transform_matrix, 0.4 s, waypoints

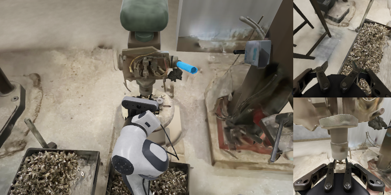R 554 -240 580, 79 -56 -24, -58 -81 -1, 35. L 342 535 372, 45 -1 -89, 3 -100 2, 88. Camera 15 -9 1259, 60 -26 -76, -40 -92 0
right matrix: 0.185 -0.582 0.792 0.554 -0.146 -0.813 -0.563 -0.240 0.972 -0.011 -0.236 0.580; gripper: 0.035
left matrix: 0.892 0.029 0.452 0.342 0.036 -0.999 -0.006 0.535 0.451 0.021 -0.892 0.372; gripper: 0.088

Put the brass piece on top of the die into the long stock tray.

right matrix: 0.211 -0.570 0.794 0.517 -0.145 -0.822 -0.551 -0.199 0.967 0.001 -0.256 0.582; gripper: 0.000
